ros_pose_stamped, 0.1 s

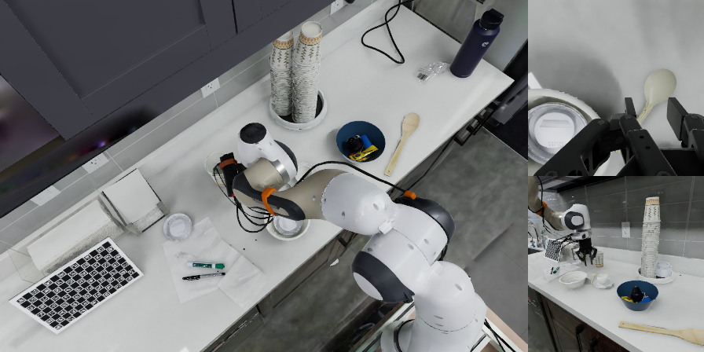R 647 50 91, 1 2 -100, 90 -44 0, 35. Camera 202 323 1241, 36 -25 -90, -63 -77 -5
pose: {position: {x: 0.6466, y: 0.0504, z: 0.0908}, orientation: {x: -0.847, y: -0.531, z: -0.007, w: 0.005}}
gripper: {position: 0.0346}

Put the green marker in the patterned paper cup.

pose: {position: {x: 0.6607, y: 0.0677, z: 0.1018}, orientation: {x: -0.778, y: -0.628, z: 0.019, w: -0.002}}
gripper: {position: 0.0341}
